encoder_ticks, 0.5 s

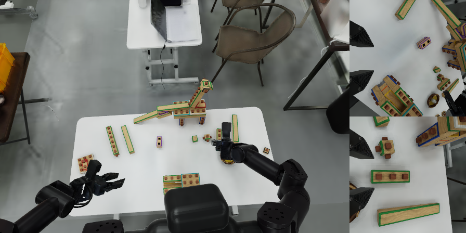R joints -44 -42 75 -79 -98 18 -43, 512 -239 85, 47 -5 -88, -14 -99 -1, 51. L joints -51 97 -93 -119 68 10 -18, 307 301 234, 33 -57 -75, -64 -72 26, 41. Camera 7 38 1464, 45 -2 -89, -7 -100 -1
1551,1574,2899,1151,931,2249,1563,51,1472,3149,994,697,2826,2157,1840,41

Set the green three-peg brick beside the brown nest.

1549,1593,2905,1198,951,2239,1592,52,1472,3149,994,697,2826,2157,1840,42
